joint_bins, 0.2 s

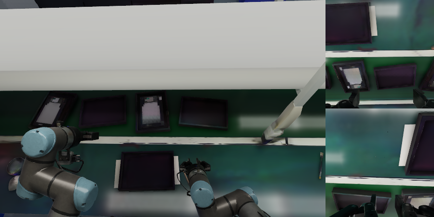R joints 113 -111 147 -165 -103 16, 346 -82 205, 65 2 -76, -4 100 0, 35. L joints 72 -127 111 -103 -81 -15, 371 369 440, 49 1 -87, 0 100 1, 88. Camera 2 3 1223, 53 6 -84, 3 -100 -5

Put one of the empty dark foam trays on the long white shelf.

151 164 122 100 112 145 99 128 128 128 128 128 128 255
